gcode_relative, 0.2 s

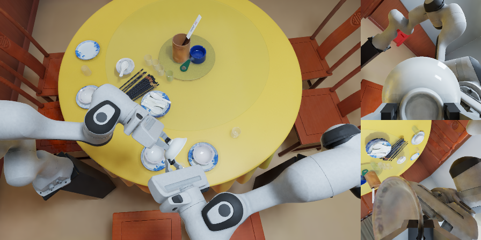R -63 38 520, 89 45 -11, -32 76 56, 5. L 7 54 507, -53 -78 -34, -58 4 81, 48. Camera -225 -5 1264, 39 2 -92, 1 -100 -1

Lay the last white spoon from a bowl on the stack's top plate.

T1 G91 G1 X0.2 Y-0.2 Z0.4 A0.0 B0.0 C0.0 S0.0
T2 G91 G1 X0.0 Y0.0 Z0.0 A0.0 B0.0 C0.0 S39.8
